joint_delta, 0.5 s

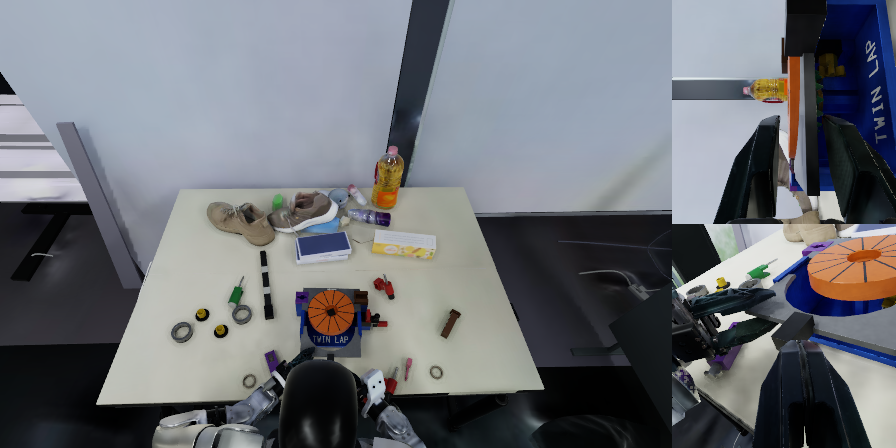R joints 21 -37 9 -55 42 25 11, 200 -43 108, 69 71 -14, 67 -70 -25, 0. L joints -19 60 -64 -35 51 29 20, 247 40 85, 75 -66 0, 0 -1 -100, 24. Camera -84 -17 987, 66 2 -75, 7 -100 3

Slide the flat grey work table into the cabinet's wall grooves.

R506507606565417401543500 L590601504457498487599501
